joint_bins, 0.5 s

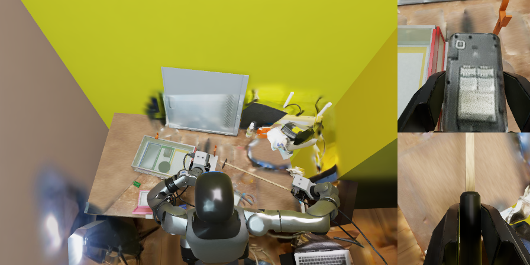R joints 55 -97 -17 24 56 -30 64, 137 -362 118, 23 39 -89, 86 -51 -1, 18. L joints -48 41 -42 -27 -100 42 78, 298 38 105, 69 -20 -69, -28 -96 -1, 57. Camera -143 41 1156, 50 1 -87, -3 -100 -2

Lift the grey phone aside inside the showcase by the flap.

128 128 128 128 128 128 128 0 133 146 154 128 118 147 112 48
